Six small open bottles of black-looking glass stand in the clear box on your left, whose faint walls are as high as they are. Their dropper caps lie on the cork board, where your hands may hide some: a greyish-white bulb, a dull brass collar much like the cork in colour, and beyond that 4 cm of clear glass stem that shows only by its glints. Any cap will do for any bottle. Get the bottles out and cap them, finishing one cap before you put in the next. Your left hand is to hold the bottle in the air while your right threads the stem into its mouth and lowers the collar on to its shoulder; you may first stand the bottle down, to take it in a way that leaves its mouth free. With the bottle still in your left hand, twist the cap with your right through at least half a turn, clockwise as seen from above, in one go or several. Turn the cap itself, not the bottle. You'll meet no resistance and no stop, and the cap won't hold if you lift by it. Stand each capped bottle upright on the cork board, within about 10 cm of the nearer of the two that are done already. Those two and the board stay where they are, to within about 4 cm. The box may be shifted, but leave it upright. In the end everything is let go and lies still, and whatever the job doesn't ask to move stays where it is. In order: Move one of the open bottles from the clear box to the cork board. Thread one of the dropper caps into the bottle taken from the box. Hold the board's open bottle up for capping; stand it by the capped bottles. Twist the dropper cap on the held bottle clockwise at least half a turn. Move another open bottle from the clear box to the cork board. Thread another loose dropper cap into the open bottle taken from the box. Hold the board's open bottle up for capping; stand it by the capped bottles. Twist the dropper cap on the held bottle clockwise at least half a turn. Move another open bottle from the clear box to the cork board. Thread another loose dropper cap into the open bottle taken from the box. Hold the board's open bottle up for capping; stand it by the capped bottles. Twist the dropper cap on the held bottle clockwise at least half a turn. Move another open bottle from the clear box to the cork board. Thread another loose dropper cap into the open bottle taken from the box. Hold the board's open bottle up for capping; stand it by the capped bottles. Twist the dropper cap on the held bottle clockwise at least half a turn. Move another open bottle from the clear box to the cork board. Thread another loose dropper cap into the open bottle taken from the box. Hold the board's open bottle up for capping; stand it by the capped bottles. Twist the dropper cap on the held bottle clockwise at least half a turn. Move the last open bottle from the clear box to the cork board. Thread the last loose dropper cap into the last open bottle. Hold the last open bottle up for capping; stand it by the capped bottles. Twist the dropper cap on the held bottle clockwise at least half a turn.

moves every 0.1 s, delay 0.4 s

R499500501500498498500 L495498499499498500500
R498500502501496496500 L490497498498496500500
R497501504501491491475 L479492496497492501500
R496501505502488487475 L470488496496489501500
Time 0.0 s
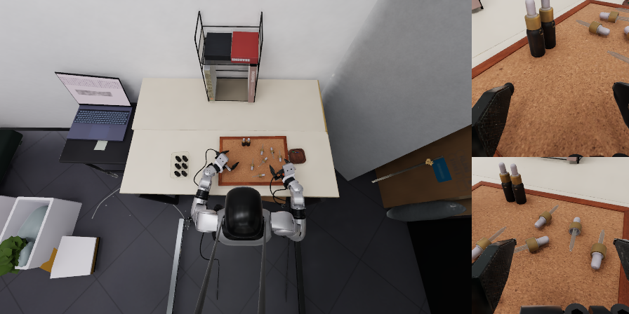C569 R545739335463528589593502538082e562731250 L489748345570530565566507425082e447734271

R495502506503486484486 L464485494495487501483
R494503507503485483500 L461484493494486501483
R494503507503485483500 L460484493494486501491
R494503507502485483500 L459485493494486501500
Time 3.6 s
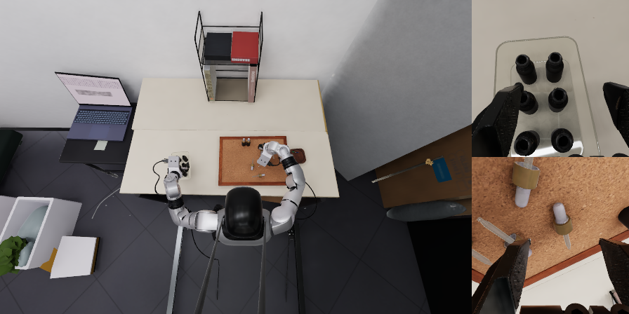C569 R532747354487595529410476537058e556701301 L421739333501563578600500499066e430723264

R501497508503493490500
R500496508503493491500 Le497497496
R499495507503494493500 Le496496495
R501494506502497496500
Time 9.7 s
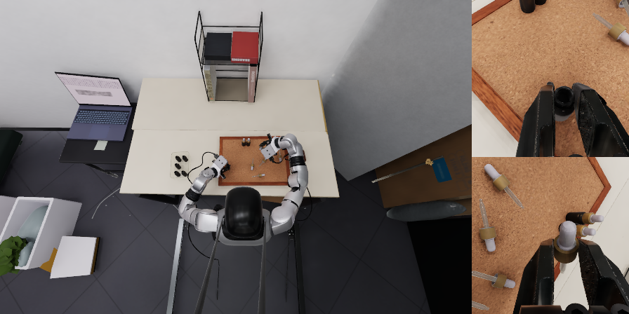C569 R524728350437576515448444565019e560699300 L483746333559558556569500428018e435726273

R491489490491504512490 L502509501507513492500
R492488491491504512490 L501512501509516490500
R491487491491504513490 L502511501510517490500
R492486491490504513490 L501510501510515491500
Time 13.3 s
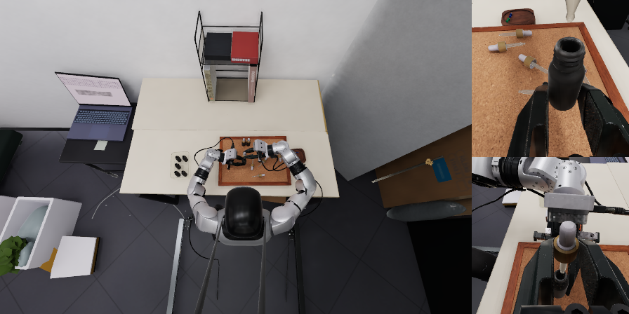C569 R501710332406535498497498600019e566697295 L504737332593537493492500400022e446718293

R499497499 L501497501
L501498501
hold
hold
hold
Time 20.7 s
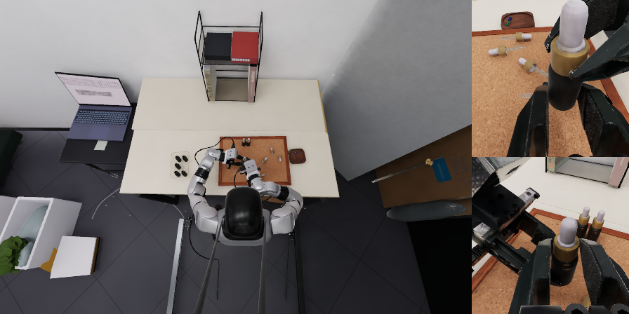C569 R501726335466529589593495537030e560723284 L505735332593536492491501400022e446718293

R498497502499477500500 L499502500
R496496501499476501500
R497494502500477500500
R498494503500477500500
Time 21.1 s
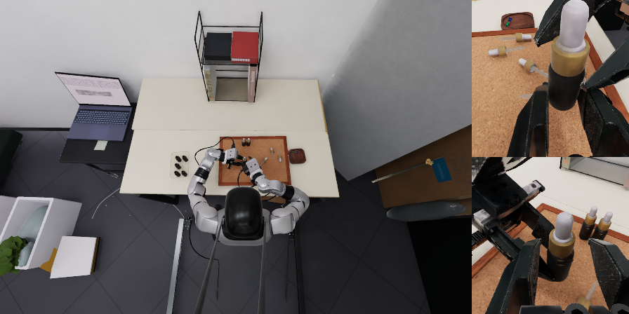C569 R502727335453532582585493552040e566719283 L505735332593536492491502400022e446718293

R499495503500477500500
R500496503500477500500
R500497502500477499500
R500498502500477498500
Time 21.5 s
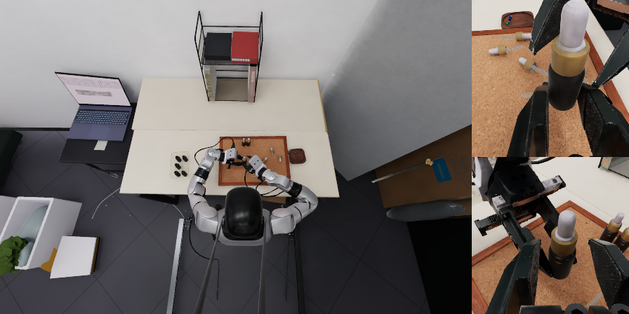C569 R501727334431535563566495575040e572712282 L504736332593537492491501400022e446718293

R501498502500478498500
R501499502499478499500
R501499501499477499500
R501499500500477499500
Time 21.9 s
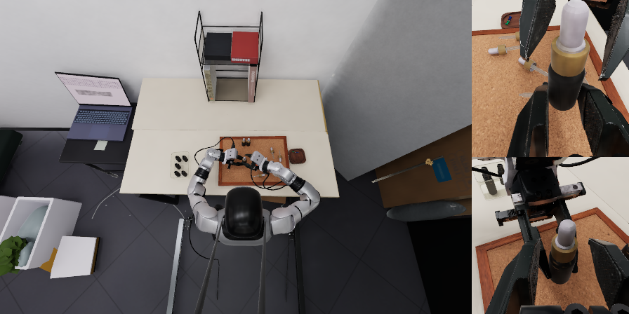C569 R500726334416536540541495591040e572708285 L504736332593537492491501400022e446718293

R502499499500481499500
R503499499500485499500
R503498500501491499492
R502497501501495500492
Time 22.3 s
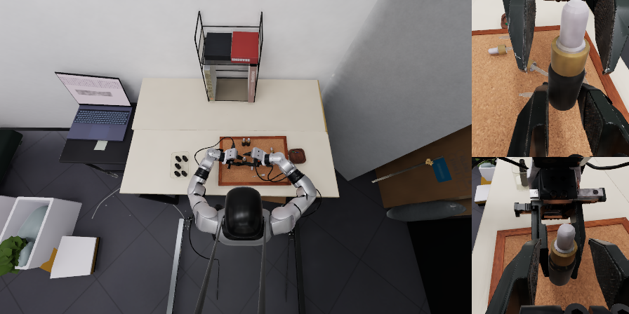C569 R500726333408538513513497599040e568706290 L504736332593537492491501400022e446718293

R501496502501498501495
R500495502
R500495502
R500495502
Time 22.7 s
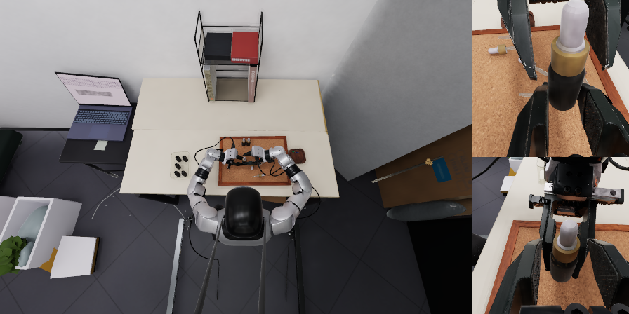C569 R501727332409540496495498600036e565705294 L504736332593537492491501400022e446718293

R500495502
R500496502
R501497501
R501499501
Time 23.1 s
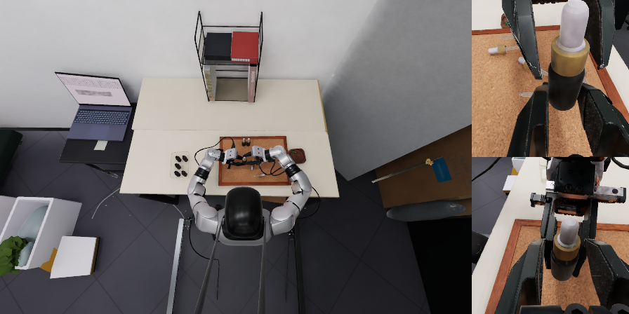C569 R501727332409540495494498600033e564705294 L504736332593537492491501400022e446718293

hold
hold
hold
hold
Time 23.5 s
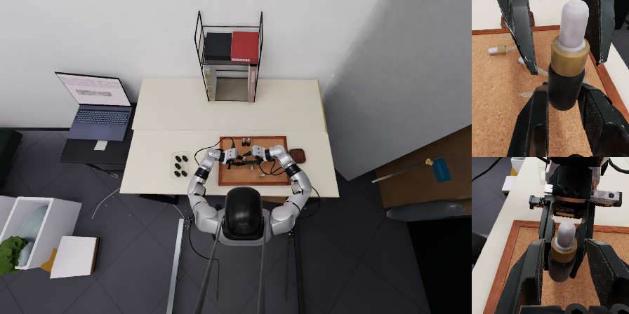C569 R501726332408540496494497600033e564705294 L504736332593537492491501400022e446718293

R499499499500500500476
R499499499500500500476
R500499499500503500488
R500499499500505500490
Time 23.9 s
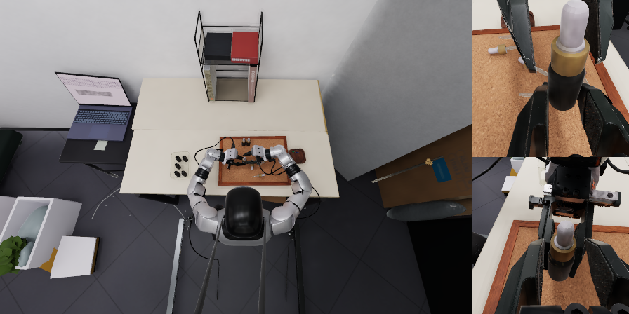C569 R501726332408540496494497600033e564705294 L504736332593537492491501400022e446718293

R500500498500511500490
R500501499500516500490
R500501499501520500490
R499501500501522500490
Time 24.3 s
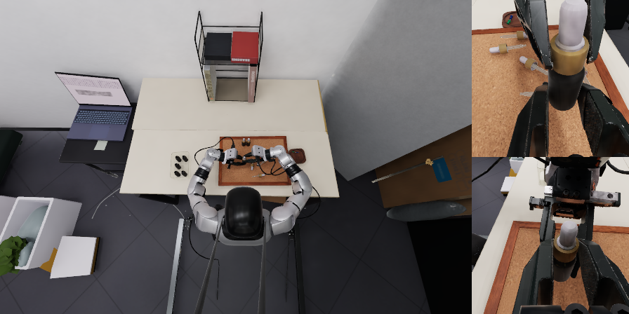C569 R501726332408540498496497600020e565705294 L504736332593537493492501400022e446718293

R499501500501523500490
R500501499500523500490
R500501499500523500490
R501501499500524500490
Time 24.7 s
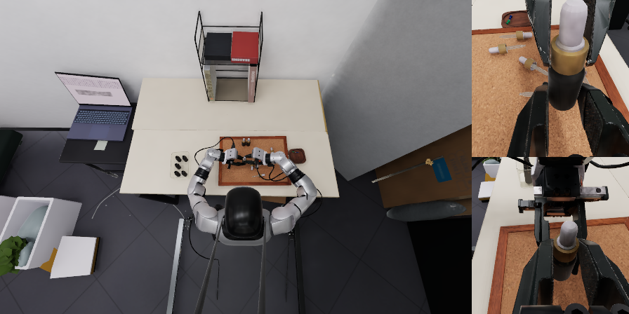C569 R501726333410539517517496599020e570705289 L504736332593537493492501400022e446718293

R501500500501524500490
R501500499501524501490
R501500499500523501490
R501500499500523500490
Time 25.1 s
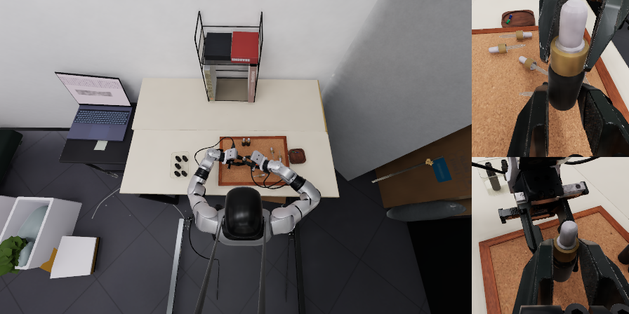C569 R501726333418538543545496589020e572707285 L504736332593537493492501400022e446718293

R502501499500523500490e481523503
R502501498501524500490e477525504
R503500499501523500490
R503501498500521499490
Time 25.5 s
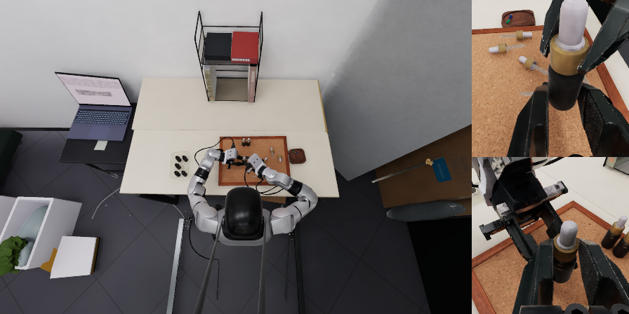C569 R501726334434537566569496572020e570712284 L504736332593537493492501400022e446718293

R502502498500516499490
R502503498500512499490
R501503498500505499522
R501502499500500499522
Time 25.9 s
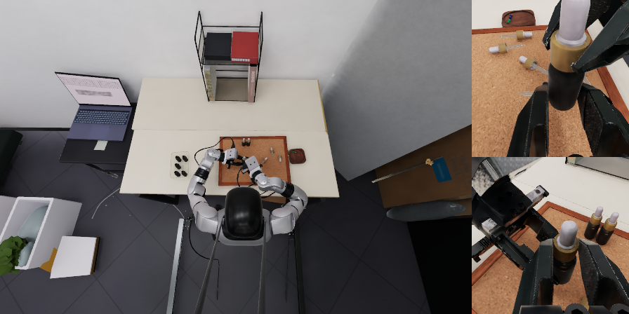C569 R501725335456536582587496549020e563719285 L504736332593537493492501400022e446718293

R501502499500493499515
R500501499500488499500
R500500500500482499500
R498500499500478500500
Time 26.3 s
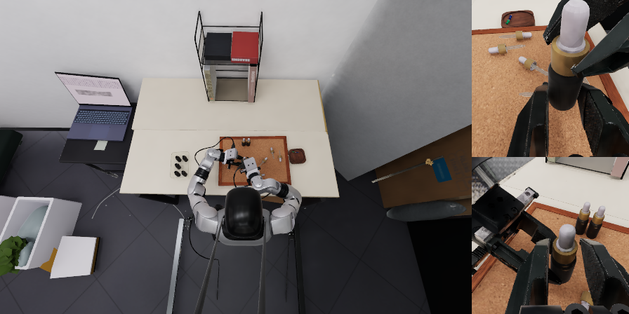C569 R502725335467536587593496537032e559722287 L504736332593537493492501400022e446718293

R499501500499477499500
R498501501500477500500
R498500501500477500500
R499500502500477500500
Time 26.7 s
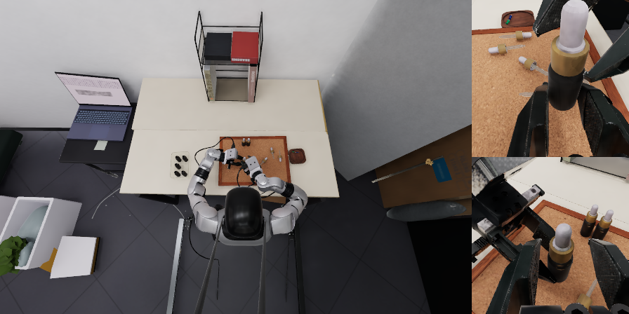C569 R502725335453537580585495552040e564718285 L504736332593537493492501400022e446718293

R500500502500477499500
R500501502501477498500
R500503501500477498500
R501504501500477498500
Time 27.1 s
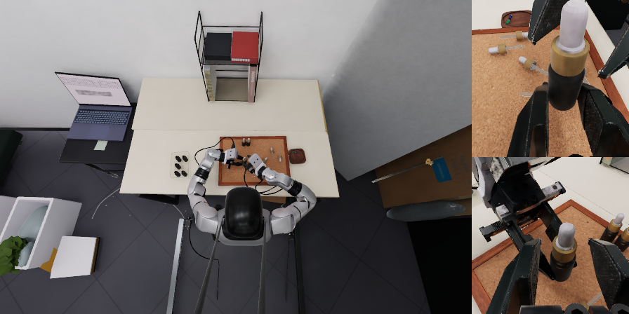C569 R501725334432538562566497575040e571712284 L504736332593537493492501400022e446718293

R502505501500477498500
R502506501500477498500
R502506499499477498500
R503506499499477497500
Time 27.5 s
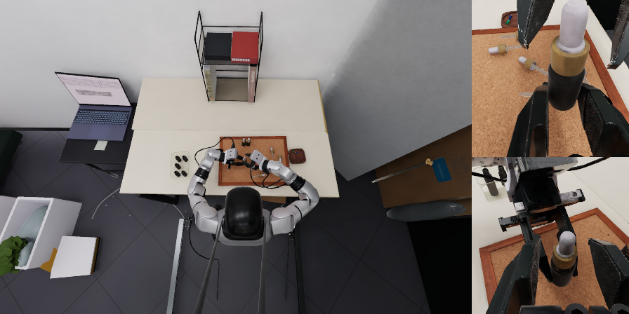C569 R500724333416538539541497591040e571708286 L504736332593537493492501400022e446718293

R504506498499481497500
R504507498500484497500
R504506498500491498493
R503505500500496498493
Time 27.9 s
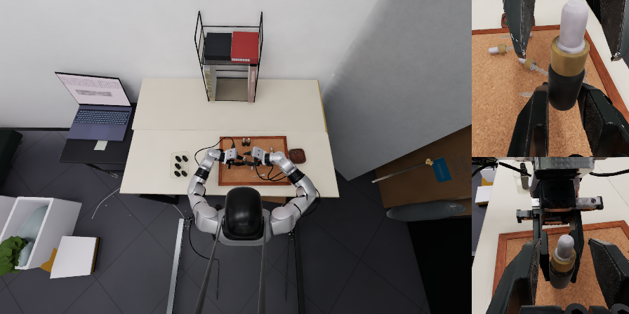C569 R500723333408538513513497599040e568706290 L504736332593537493492501400022e446718293

R502504500500498498472
R501504500500499498475
R501504500500503499487
R501504500500506499491
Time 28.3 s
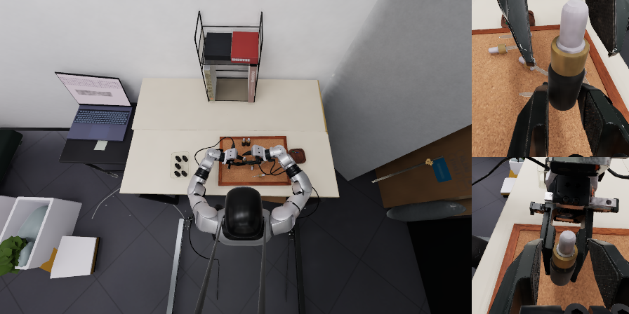C569 R501724332408539497495497600036e565705294 L504736332593537493492501400022e446718293

R501504500500513500491
R501505500499518500491
R501505500499521500490
R500505499499523499490
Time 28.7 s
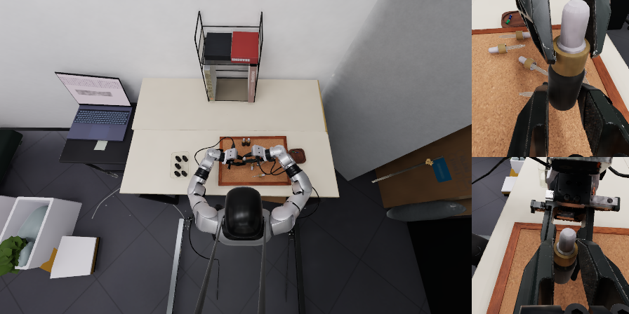C569 R501725332408540497496497600019e565705294 L504736332593537493492501400022e446718293

R501505499499524499490e508512484
R501505499499524499490e504515486
R502505500499524499490
R502505499499524499490
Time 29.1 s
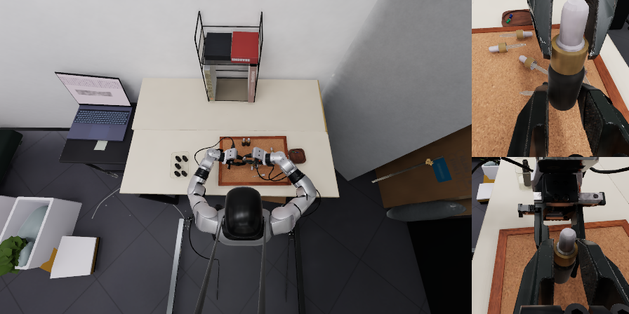C569 R501725333409538518518495598019e569707289 L504736332593537493492501400022e446718293

R503505499499524499490
R503505499498524499490
R503504498498523499490
R503504498499523499490
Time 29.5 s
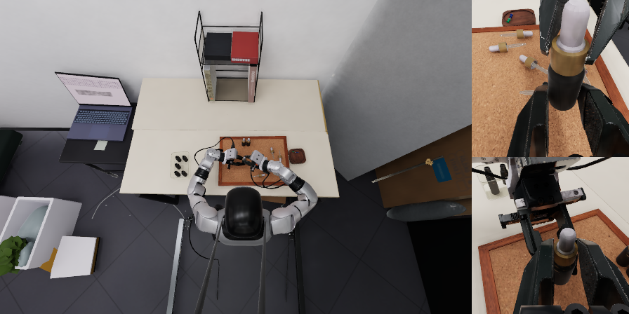C569 R500725334418537544546495589019e571711284 L504736332593537493492501400022e446718293

R503504498499524499490
R503504498499524499490
R503505498499522499490
R503505497499521499490
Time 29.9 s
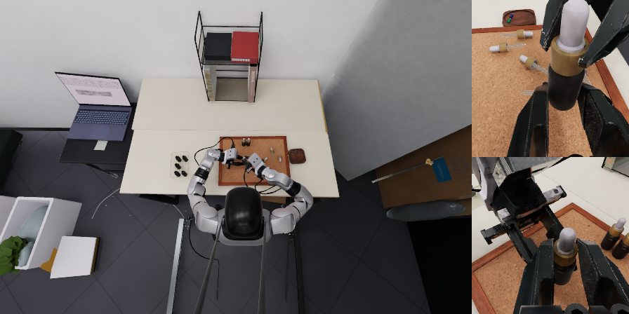C569 R500725334435536566570496571019e567717283 L504736332593537493492501400022e446718293

R502505497500515498490
R501505497499510498490
R500504498499504498490
R500505498
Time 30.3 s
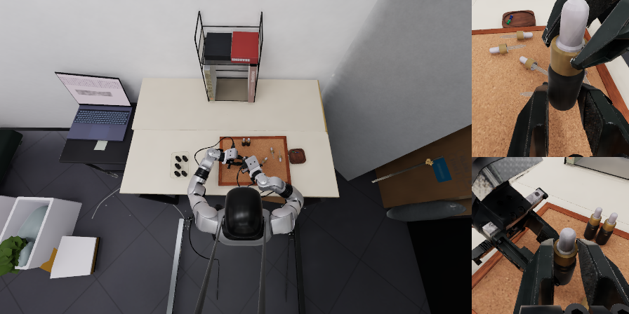C569 R501724335456536582588497548019e560723285 L504736332593537493492501400022e446718293

R500505498
R499505498
R499505498
R500504498
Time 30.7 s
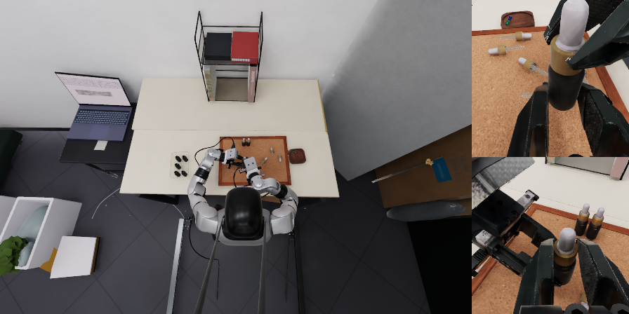C569 R501724335467536587593497537019e555725286 L505736332593537492491501400022e446718293

R499504498
R500503498
R500503499
R500502499
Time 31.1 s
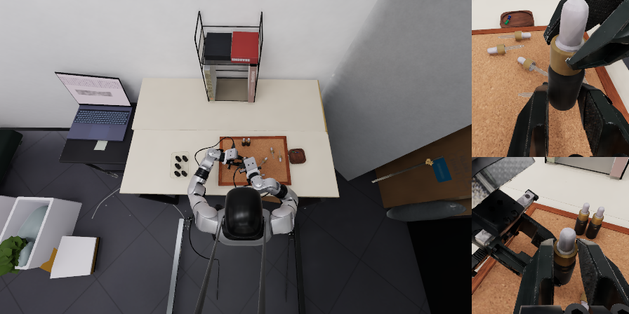C569 R501724335467536587593497537019e555725286 L504736332593537492491501400022e446718293

L499499501
hold
R500502499500500500523 L500498501
R500501499500500500523 L500498501
R501498499501501500515
R501494501 L500502499
R503493492 L500502499498500500490
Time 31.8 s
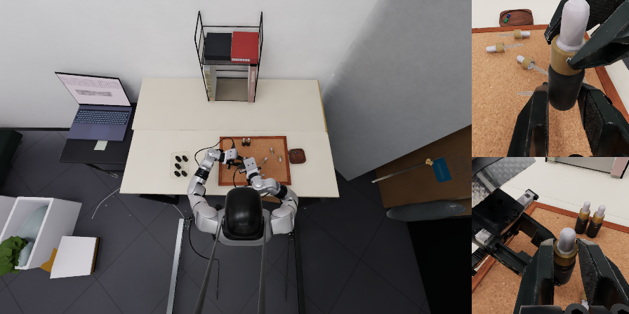C569 R501725334467537587593496537022e555725285 L504736332592537492491501400022e446718293

R505493484 L499502500498499500490
R507493478502497501500 L497504505499493500490
R508493478503496501500 L495505509499489500490
R506494485505492500517 L492505515499483500490
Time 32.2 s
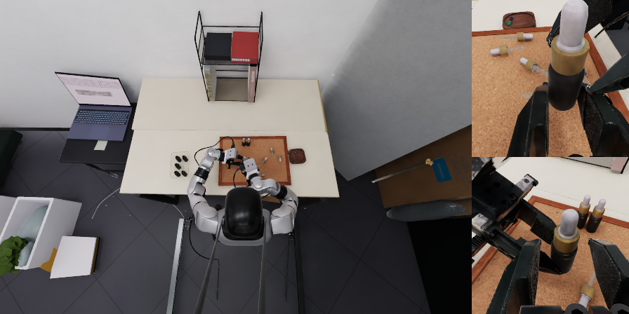C569 R502727334468538587593495536040e556726284 L504735332593537493492502400022e446718293

R502495492507489499517 L491504518499479500490
R501496500510487498510 L489505520499477500490
R499496502511486498500 L489504520500477500490
R499495504512485498500 L488504521500477500490
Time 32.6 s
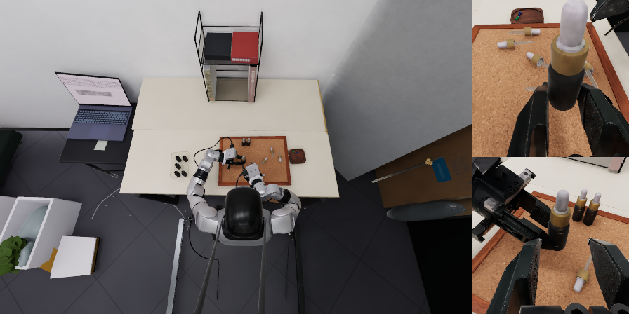C569 R505726327466538586592494539044e559726280 L503737334593537501501500400022e445719291

R498494504513485498500 L488505521500476500490
R499496504512485498500 L488505521500476500490
R499497504512485498500 L488506520500476500490e502506494
R499497504512485497500 L488506520499477501490e504506495
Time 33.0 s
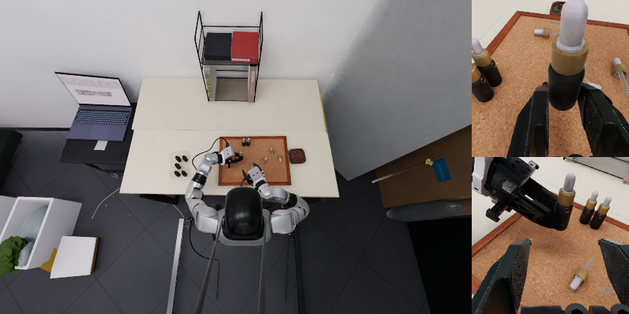C569 R506728325453533582584487553057e567724274 L500739341589538526528499404022e443722288

R498497504512484497500 L489506519499477501490
R499498503511484497500 L489508519499477501490
R500498503511485497500 L485507520500476501490
R500498502511485497500 L485508520500476501490
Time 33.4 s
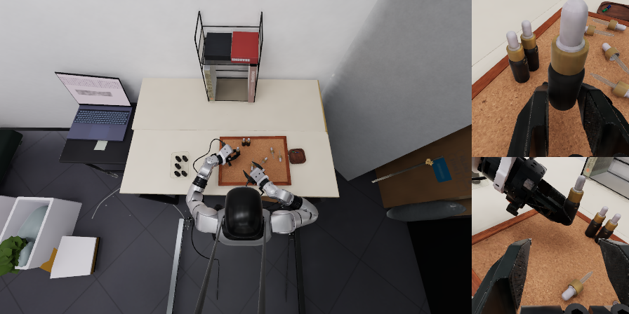C569 R506729325440527575572477566057e573719269 L496741349577538551555500417022e444725285

R500499502511485497500 L485509520499477502490
R500500502511484497500 L490512521500481503490
R501500502511484497500 L493516523499485503490
R501499503511484496500 L500519524500492502490
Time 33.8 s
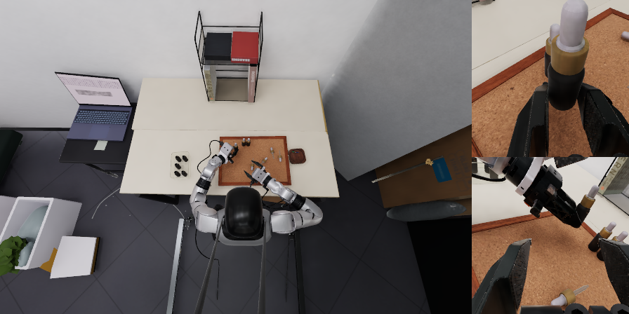C569 R506730326428522565557466575057e576715268 L493743356561538570576498435022e448728284

R501499503511485496500 L505521524501496502490
R501500502510486495500 L506522518501499503490
R502501502510486494500 L507522512500501503490
R502501502509488491500 L504517506501501503490
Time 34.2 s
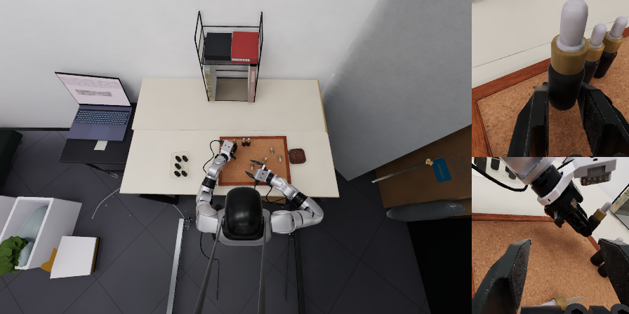C569 R506732326417519553541456580057e576715269 L491747364545539580588497453022e454729286

R502501503508490489500 L505513503501502503490
R502501502507491487500 L505507500501502503490
R503502503507492486500 L505504499501502503490
R503502503507493485500 L505502498501502503514
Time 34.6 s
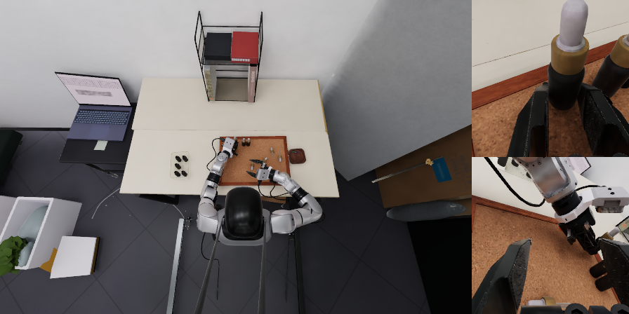C569 R507733327411521540523445580057e575714272 L492753371541540582590497456022e459727290

R503503504506493485500 L505502498501502503511
R503502504506493485500 L504502496500502503509
R503502504507493485500 L503501494500502503500
R504503505507493485500 L499496488
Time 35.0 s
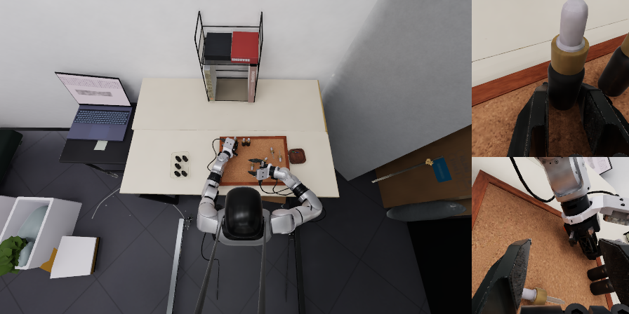C569 R507735327411533531504437578057e575712276 L492755371541539582590497457023e460727291

R504502505507493485500 L494491483
R504502505507493485500 L493483478
R504502505507493485500 L494476476
R503502505507493485500 L489473476500500499500
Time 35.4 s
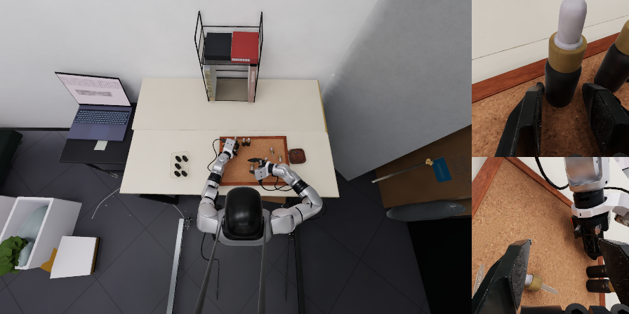C569 R508737328416548526484434573057e575709279 L493756370541540582590498456032e459727289

R503502505507493485500 L484474477500499500500
R503502505506493485500 L478479477498497500500
R503501505506493485500 L473484478497495500500
R503501505507493485500 L469487478497494500533
